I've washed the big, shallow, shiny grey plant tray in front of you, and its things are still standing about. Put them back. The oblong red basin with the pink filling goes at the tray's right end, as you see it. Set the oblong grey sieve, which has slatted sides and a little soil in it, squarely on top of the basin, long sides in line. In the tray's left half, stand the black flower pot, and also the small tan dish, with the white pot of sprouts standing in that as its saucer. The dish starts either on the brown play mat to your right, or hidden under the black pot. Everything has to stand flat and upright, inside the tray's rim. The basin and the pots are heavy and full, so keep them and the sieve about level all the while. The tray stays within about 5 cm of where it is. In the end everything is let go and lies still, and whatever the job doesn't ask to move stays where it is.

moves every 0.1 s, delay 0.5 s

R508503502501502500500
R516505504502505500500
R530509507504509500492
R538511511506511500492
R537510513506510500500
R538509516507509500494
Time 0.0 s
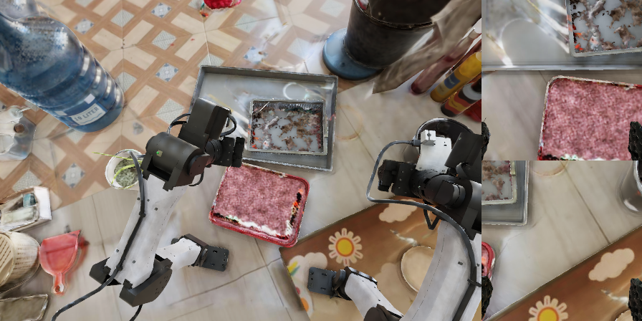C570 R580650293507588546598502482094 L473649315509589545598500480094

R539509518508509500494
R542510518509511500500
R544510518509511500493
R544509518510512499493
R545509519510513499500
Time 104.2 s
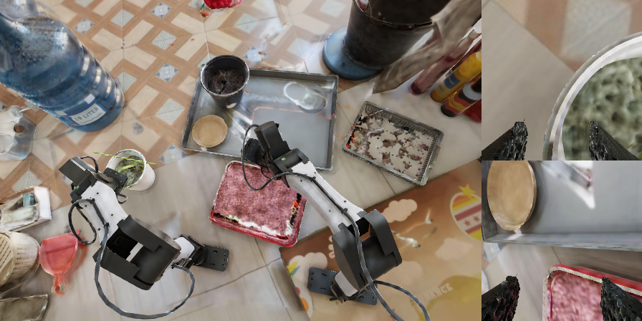C570 R491696324453579541577558476058 L375700303469591526546491588044

R525506476497499492509
R527508473497499492509
R533510464495499491500
R526508473496499492500
R525507474497499492509
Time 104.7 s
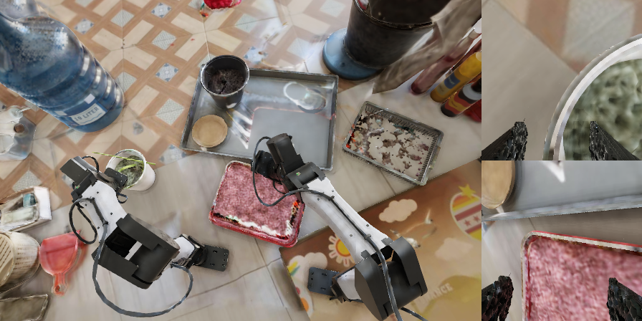C570 R499693313456581539579555475066 L375700303468591525545491589044

R527509471496498491509
R533511464495499490500
R527509473496499491500
R524509475496499492507
R522511477495498492507
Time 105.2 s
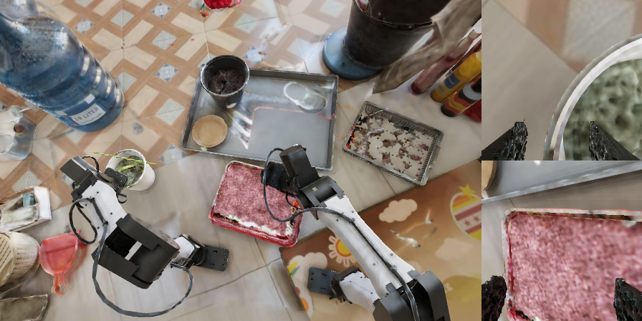C570 R507691304458583538581552474079 L375701303468591525545491589044

R523512476494498492500
R521510479495498492500
R517510481495498492500
R514512484496498493500
R513512487496499493500
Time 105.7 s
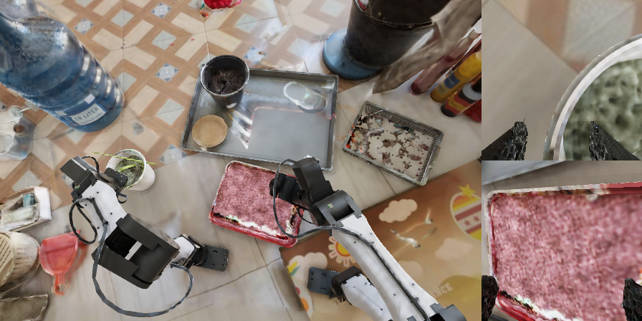C570 R515690293462585536583548473090 L375701303468591525545491589044

R513512488496499494500
R513510489496499494500
R513510489497499494500
R512510489497499494500
R510510491496499494500
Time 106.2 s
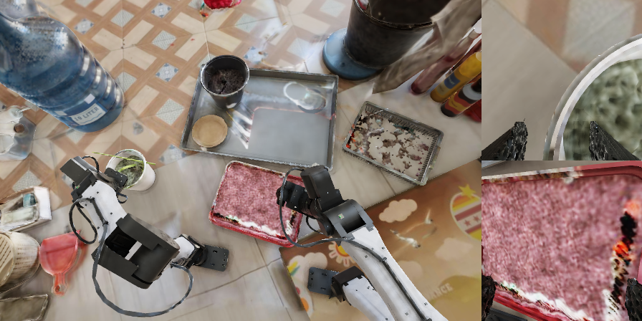C570 R519690288464587534585545473090 L375701303468591525545491589044

R509510494496499494500
R507510496497499495500
R507510497497499495500
R506509498498499495500
R506509498498499495500
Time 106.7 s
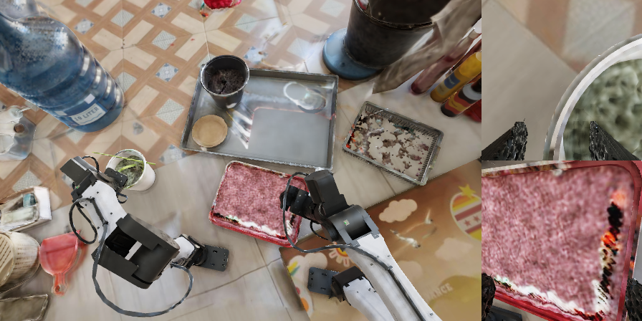C570 R522689285466588533585544472090 L375701303468591525545491589044

R505509498498499496500
R503508498498499497500
R502507499498499498500
R501504500
R500502500
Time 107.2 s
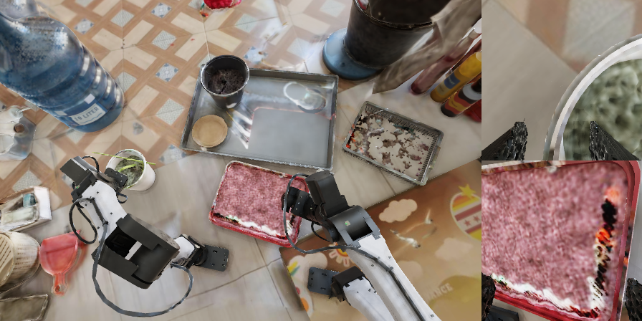C570 R523690284467589533586542472090 L375701303468591525545491589044

hold
hold
hold
L501500500500500500460
L500500500500500500460
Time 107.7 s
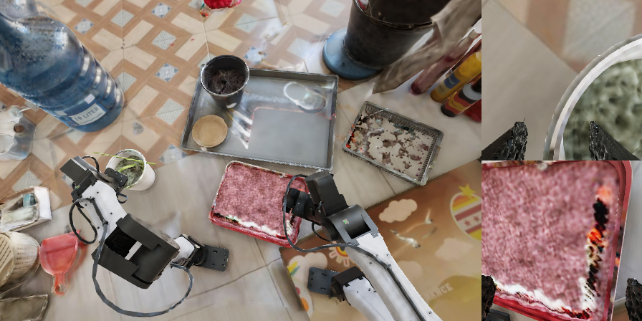C570 R524692284469590531588539473090 L375701303468591525545491589044

L500500500500500500479
L500500499500500500492
L500500499500500500492
L500500499500500500492
hold
hold
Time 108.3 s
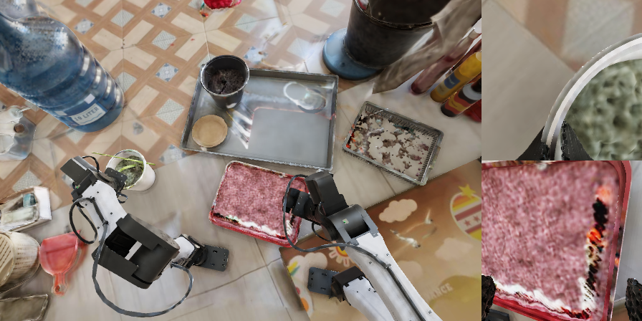C570 R524692284469590531588539473090 L375700303468591525546491589008

L498490502501500501492
L496479505503500502492
L495468507504500503492
L493457509506500504492
L492452510507500505492
L491448513509501506493
L492448513508501506493
L496449512508501505492
L503455514507501504493
L508460516506501504492
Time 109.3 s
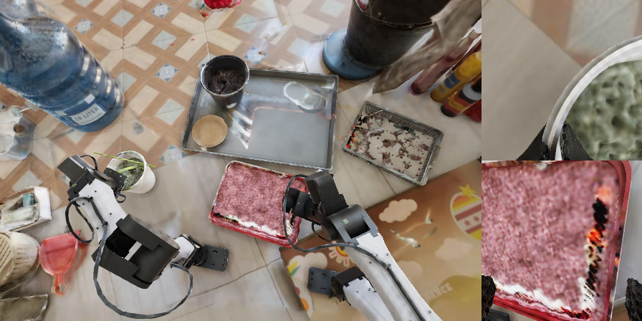C570 R524692284469590531588539473090 L376697301471593521545494589008

L510467520506505504493
L508470521507509504493
L509473527508513504493
L512474534508517504493
L520475543509521504493
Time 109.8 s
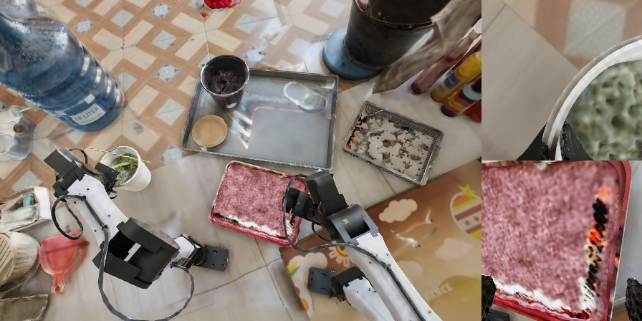C570 R524692284469590531588539473090 L377688302471594520546495589008

L524477549510523503493
L527478551511523502493
L528477552512523501493
L519476541512517501493
L519475542513517501493
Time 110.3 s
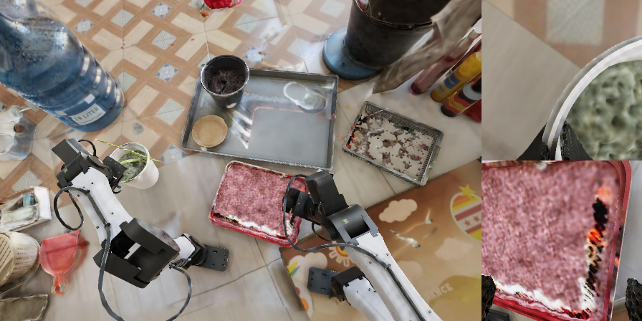C570 R524692284469590531588539473090 L384687308475595520559498581008

L522475544513518501493
L517475540512514501493
L523476545513517500493
L526476547513518499493
L521475541513515499493
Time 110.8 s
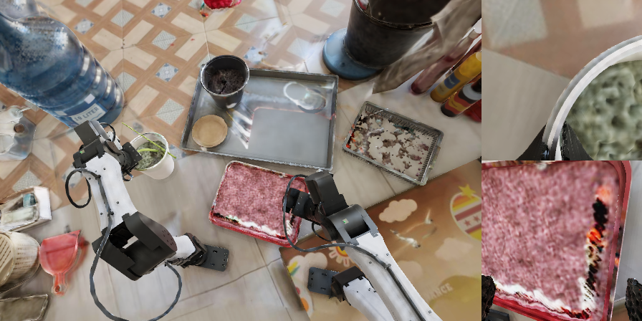C570 R524692284469590531588539473090 L394688319482595525577498564008

L525475544513517498493
L528475546513518498493
L524475542513515498493
L530476543513517497493
L532476544512518497493
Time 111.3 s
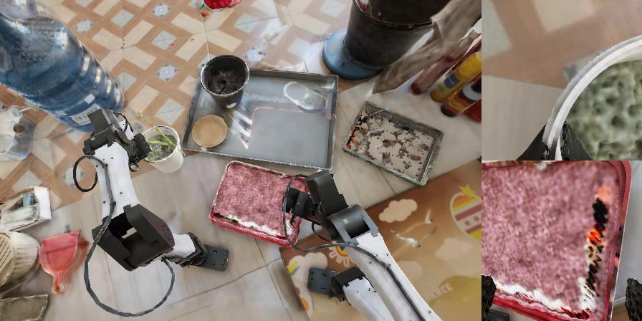C570 R524692284469590531588539473090 L402689329487595527588498548008

L527475541512516497493
L531475543512517496493
L534476542512518495493
L530475538511516495493
L531477537511518495493
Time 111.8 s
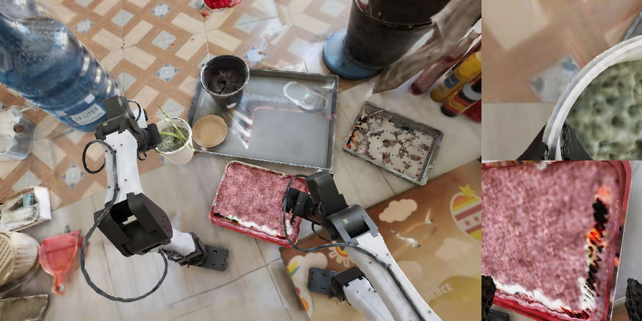C570 R524692284469590531588539473090 L410689339493595529595497532008

L530477534510520494493
L530480532510518494493
L531482531510515494493
L526481523509511494493
L524483522510508494493
